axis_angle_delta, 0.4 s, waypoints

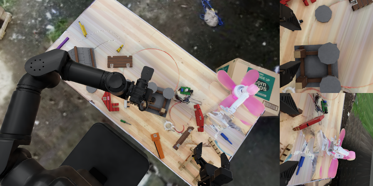R 473 -354 131, 76 19 -61, 23 -97 -2, 108. L 450 58 111, 0 0 -100, 28 -96 0, 77. Camera 342 -12 985, 14 11 -98, 62 -78 0

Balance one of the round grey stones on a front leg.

left position: -6.2 14.1 -1.2; rotation: 0.04 -0.03 -1.00 5.5; gripper: 7.8
